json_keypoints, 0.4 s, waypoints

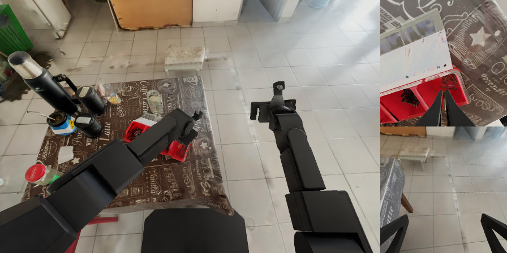R 612 -267 188, 83 -8 -55, -2 -99 13, 99. L 516 53 76, 6 -1 -100, -66 -75 -3, 5. Base. Camera 219 25 704, 50 0 -87, 0 -100 0
{"right": {"points": [512.3, -256.8, 254.5, 612.9, -208.0, 180.8, 611.1, -325.9, 196.1]}, "left": {"points": [509.1, 54.8, 195.9, 507.9, 44.1, 75.7, 524.4, 62.7, 76.5]}, "base": [0.0, 0.0, 0.000]}

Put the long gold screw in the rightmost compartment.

{"right": {"points": [512.3, -256.8, 254.2, 612.9, -208.0, 180.4, 611.0, -325.9, 195.7]}, "left": {"points": [512.8, 61.1, 164.6, 509.5, 52.4, 44.6, 520.2, 69.3, 44.7]}}
